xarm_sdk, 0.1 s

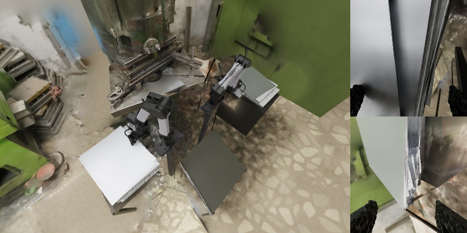R 4 -622 191, 7 -79 -60, 12 61 -79, 63. L 176 363 287, 1 39 -92, 0 -92 -39, 94. Camera -339 515 1358, 38 -38 -85, -71 -71 0
right.set_servo_cartesian([4.3, -621.6, 191.2, -127.5, 7.8, 179.2])
right.set_gripper_position(570)
left.set_servo_cartesian([175.5, 363.0, 287.4, -156.9, -0.5, 0.0])
left.set_gripper_position(847)

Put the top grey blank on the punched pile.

right.set_servo_cartesian([4.4, -621.7, 191.2, -127.4, 7.8, 179.2])
right.set_gripper_position(580)
left.set_servo_cartesian([161.2, 326.0, 266.3, -161.3, 0.7, 0.0])
left.set_gripper_position(849)
